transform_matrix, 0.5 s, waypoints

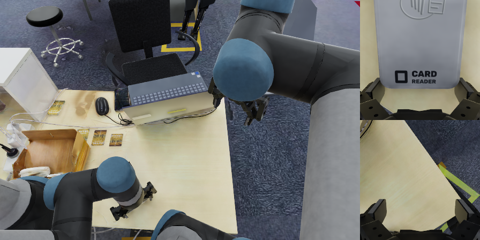R 336 -253 314, 1 0 -100, -65 -76 0, 85. L 178 28 19, 0 0 -100, 58 -81 0, 83. Camera 2 -115 742, 59 0 -81, -1 -100 -1
right matrix: 0.758 -0.652 0.007 0.336 -0.652 -0.758 -0.003 -0.253 0.008 -0.002 -1.000 0.314; gripper: 0.085
left matrix: 0.812 0.584 -0.002 0.178 0.584 -0.812 -0.003 0.028 -0.004 0.001 -1.000 0.019; gripper: 0.083

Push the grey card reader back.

right matrix: 0.758 -0.652 0.007 0.336 -0.652 -0.758 -0.003 -0.253 0.007 -0.002 -1.000 0.314
left matrix: 0.805 0.593 -0.002 0.245 0.593 -0.805 -0.002 0.027 -0.003 0.000 -1.000 0.019; gripper: 0.073
